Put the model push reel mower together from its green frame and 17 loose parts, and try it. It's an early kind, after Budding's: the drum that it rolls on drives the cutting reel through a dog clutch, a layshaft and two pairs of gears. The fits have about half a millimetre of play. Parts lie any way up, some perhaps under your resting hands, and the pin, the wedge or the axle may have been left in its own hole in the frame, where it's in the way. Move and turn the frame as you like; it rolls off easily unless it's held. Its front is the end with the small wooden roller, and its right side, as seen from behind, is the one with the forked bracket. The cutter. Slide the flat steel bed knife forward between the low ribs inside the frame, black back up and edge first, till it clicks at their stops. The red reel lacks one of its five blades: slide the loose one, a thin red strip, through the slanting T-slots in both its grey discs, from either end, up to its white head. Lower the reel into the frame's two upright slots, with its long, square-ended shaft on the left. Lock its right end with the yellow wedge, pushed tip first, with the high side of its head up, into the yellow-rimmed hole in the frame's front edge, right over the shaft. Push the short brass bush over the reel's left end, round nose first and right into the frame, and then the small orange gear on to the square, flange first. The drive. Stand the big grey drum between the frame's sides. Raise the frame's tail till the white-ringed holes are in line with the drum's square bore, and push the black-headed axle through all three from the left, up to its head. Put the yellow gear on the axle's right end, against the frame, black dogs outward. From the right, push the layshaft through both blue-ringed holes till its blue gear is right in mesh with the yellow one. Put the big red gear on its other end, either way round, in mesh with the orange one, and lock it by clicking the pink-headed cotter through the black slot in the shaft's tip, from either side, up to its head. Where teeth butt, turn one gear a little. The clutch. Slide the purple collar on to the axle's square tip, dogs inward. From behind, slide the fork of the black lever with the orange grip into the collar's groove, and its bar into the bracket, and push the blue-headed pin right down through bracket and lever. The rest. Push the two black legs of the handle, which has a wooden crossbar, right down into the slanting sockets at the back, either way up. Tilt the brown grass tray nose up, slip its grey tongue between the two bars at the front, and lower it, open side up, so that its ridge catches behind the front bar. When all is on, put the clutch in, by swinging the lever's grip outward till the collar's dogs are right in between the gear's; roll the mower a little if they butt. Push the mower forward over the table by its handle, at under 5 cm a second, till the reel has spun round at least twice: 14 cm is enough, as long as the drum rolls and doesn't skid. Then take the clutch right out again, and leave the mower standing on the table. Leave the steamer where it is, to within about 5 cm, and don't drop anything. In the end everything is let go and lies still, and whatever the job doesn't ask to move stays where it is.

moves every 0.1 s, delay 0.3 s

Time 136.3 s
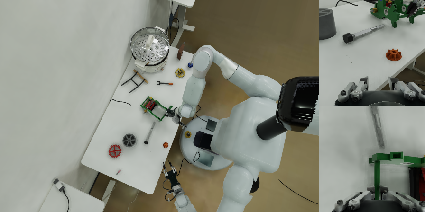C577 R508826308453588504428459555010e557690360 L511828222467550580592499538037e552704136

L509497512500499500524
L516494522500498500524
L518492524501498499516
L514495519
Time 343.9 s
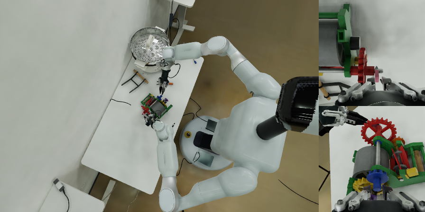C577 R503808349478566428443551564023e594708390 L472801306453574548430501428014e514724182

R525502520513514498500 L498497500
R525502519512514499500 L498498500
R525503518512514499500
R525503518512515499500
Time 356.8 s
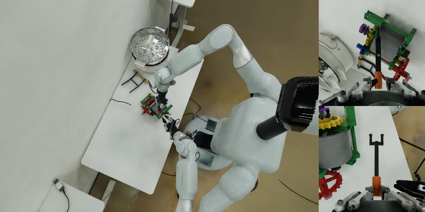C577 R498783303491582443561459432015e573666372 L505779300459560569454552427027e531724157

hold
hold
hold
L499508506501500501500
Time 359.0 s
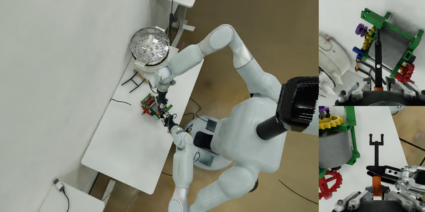C577 R498783303491581443561459432015e573666372 L501790309456559568454551427027e527733168

L500500500500500500484
L500499501501500500490
L500499501501500500490
L500499500500500500490
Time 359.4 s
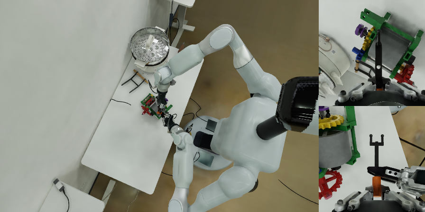C577 R498783303491581443561459432015e573666372 L501790309457559568454551427011e527733168

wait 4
R500500500500500500518
R500500500500500500518
R500500500500500500515
R500500500500500500505
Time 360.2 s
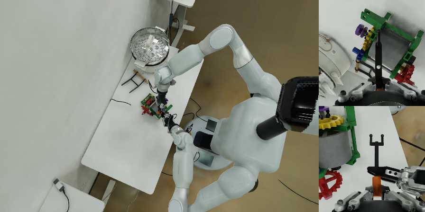C577 R498783303491581443561459432016e573666372 L501790309457559568455551427011e527733168

hold
hold
hold
R501495504
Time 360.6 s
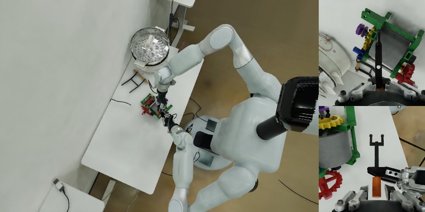C577 R498783303491581443561459432032e573665372 L501790309457559568454551427011e527733168

R501490507
R501483514
R501478519
R501476521e512481501
R501476520e511481499
R500486513
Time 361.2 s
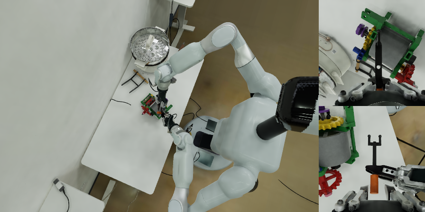C577 R499777307492581442561458433032e576662373 L501790309457559568454551427011e527733168

R499495507
R501501503
R500501503
R500500503
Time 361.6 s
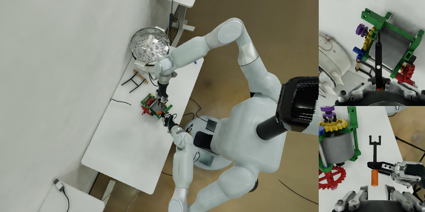C577 R500771311491581442561459432032e579658373 L501790309457559568454551427011e527733168

R500501503
R500500502
hold
hold
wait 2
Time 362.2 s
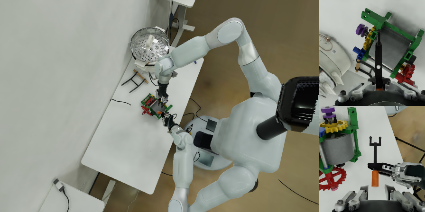C577 R500771312491581443561459432032e578658373 L501790309457559568454551427011e527733168

R493511509503499501485 L504498503503501495490
R486521518506498502485 L507496505505502490490
R484526518507498503489 L503494503505501490490
R485526517507498503500 L503494504506501490490
R485526518507498503500 L505495505506501489490
R484526518507498503500 L504497503505500489490
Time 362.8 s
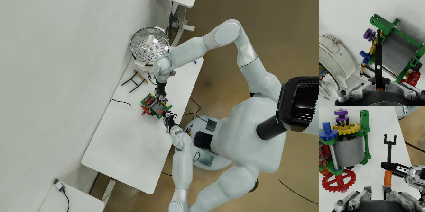C577 R495778319489585449563467430018e575661371 L505788312467559573460562432011e527732166

R484526518507498503500 L503496503506500489490
R484527518508498502500 L504496503506500489490
R485526518507498502500 L503497503505500490490
R484526517507498503500 L504497504506500490490
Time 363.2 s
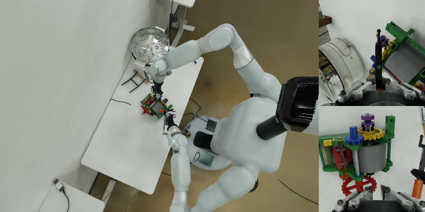C577 R489787326486589457566476429017e571665369 L508787314477558578470572438011e528731164

R484527519508498503500 L503498504506499489490
R485526516507498502500 L503499503505499489490
R484526516507498502500e489523495 L503498504506499489490
R483528517507497502500e489526496 L504498504507498488490
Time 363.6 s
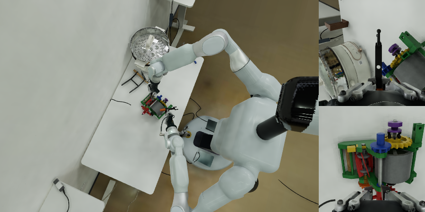C577 R482797335484593467569487429017e565671366 L510785316487554583482581445011e530732163

R485525513505498502500 L503500503505498490490
R486525511506498502500 L504500504506498488490
R485527512507498502500 L506499506508497485490e509513500
R489528504504498501500 L506502506508496484490e511515500
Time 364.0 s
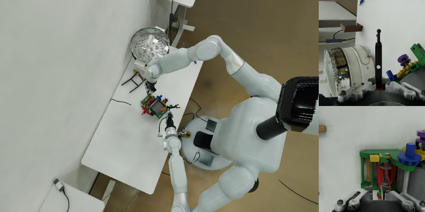C577 R476807343482595476571496430017e561679363 L513785317494548588497588452011e532734163

R493527498e494529496 L506502506509495483490
R497516496e499521501 L505502506508495483490
R499506494 L505504506507495483490
R498500498 L504503506507493484490
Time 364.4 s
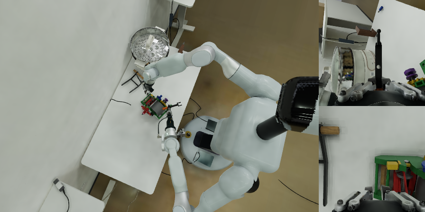C577 R471817347481597483573502431017e558686361 L515784320499537593521591464011e535738163

L504504506507493484490
L504504506506493484490
R500500498 L502504505506492484490
Re504505506 L502504505505491484490
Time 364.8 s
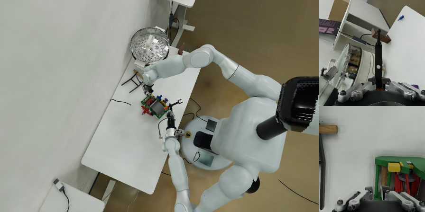C577 R471819346481596482572501431017e558690361 L518785323498526597549585478011e538743164

Re504506506 L503506505504490484490
L503505505504490484490
L504505506504490484490
L503505505503490484490e518518505
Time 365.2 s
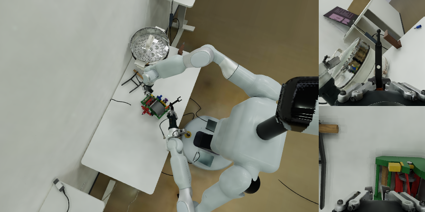C577 R471819345481596481573501431017e558691362 L518786324491521597567574490011e542748165

L504506505502490484490e519518505
L503506505501489485490
Re504506505 L504506505501488485490
Re504506506 L504506504500488485490
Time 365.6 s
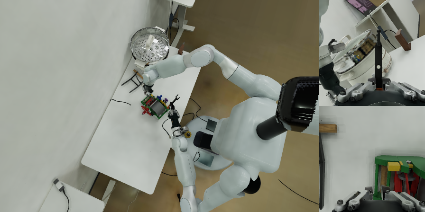C577 R471819345481596481573501431017e559692363 L519790326480521596584553506011e549755167

L505508504499489485490
L504507504498489485490
L505508504497488485490
L505507504497488486490
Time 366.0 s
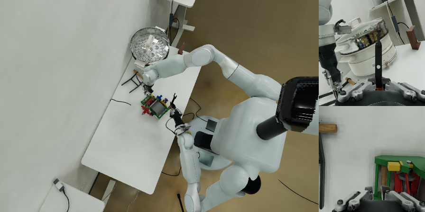C577 R471819345481596481572501431017e559693363 L520793328470526592591536520011e555761170

L506508503496489486490
L506510502494489487490
L506509502494489487490
Re503505504 L508509503493489486490
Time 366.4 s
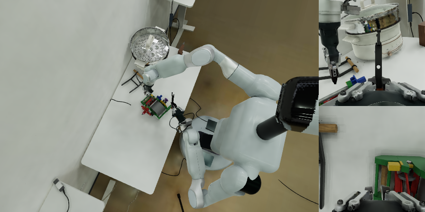C577 R471819345481596481573501431017e559693364 L521798328461540583592518534011e562768177

Re503505504 L506510501492489487490
L508510502491490487490e445488524
L506512501489493490490e438483528
L505513501488494491490
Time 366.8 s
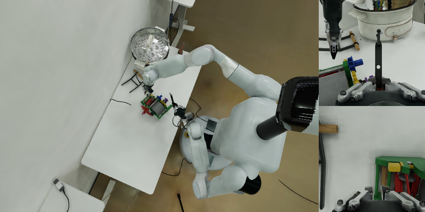C577 R471819346481596481572501431017e560694364 L525805328459560569586501551011e562773189

L507515502488493490490
L508516502487494490490e475493538
L508518501486494490490e477491537
L505519500486495490490
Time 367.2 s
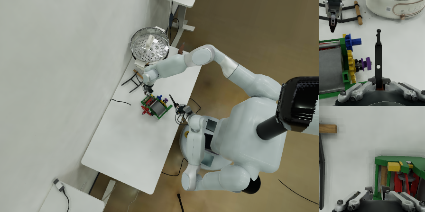C577 R471819345481596481573501431017e560694365 L530812327464578552580496560011e548769201

L508521500486496490490
L501513499492497495490e486491521
L501510501493498496490e483488517
Re502504503 L503514497491499495490
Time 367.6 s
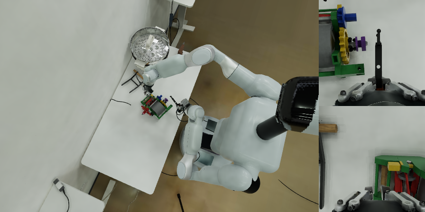C577 R471819346481596481573501431017e560694365 L534819326474590534575497566011e543768213

Re503505503 L503512500492499496490
L503511499493499497490e485487516
L498505498496499498490e478482508
L491501496
